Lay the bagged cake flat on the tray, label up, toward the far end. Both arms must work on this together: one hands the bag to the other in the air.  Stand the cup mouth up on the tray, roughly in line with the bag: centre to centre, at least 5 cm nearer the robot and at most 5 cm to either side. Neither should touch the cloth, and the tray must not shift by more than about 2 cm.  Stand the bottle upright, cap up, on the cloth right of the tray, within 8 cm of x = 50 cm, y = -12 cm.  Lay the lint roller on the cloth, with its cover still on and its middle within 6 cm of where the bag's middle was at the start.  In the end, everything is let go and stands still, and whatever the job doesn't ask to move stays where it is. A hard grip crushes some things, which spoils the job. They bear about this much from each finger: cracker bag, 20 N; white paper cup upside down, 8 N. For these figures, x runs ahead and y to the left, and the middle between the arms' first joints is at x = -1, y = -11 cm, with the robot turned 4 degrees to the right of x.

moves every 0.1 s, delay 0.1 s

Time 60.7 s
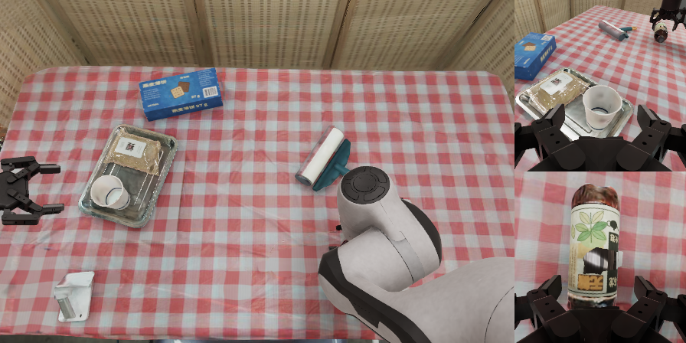C570 R564704276526595483505481402085e559554212 L400678308584549523532489406085e401562229

R499519505
R498510508
R498506509502501498500
R498505509503501498460
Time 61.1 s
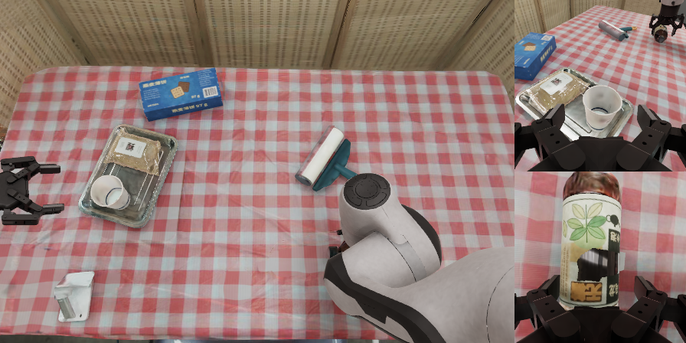C570 R564709275525595482504480402085e562556216 L400678308584549523532489406085e401562229

R498506508502501498460
R497506506502501499460
R498506503500501500460
R498506501500501500460
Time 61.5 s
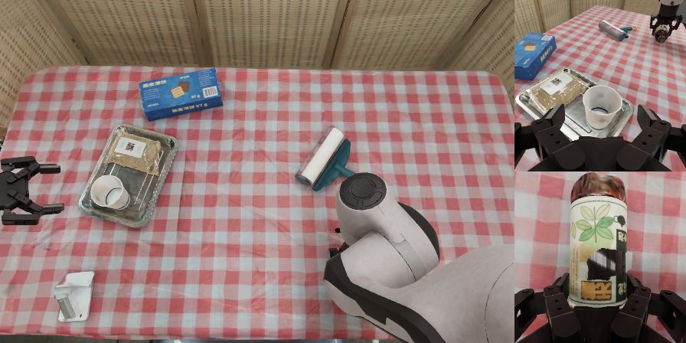C570 R564708277527595484504482402061e561556217 L400678308584549523532489406085e401562229

R498506501500501500460
R498506501500501500460
R498506501
R498506501
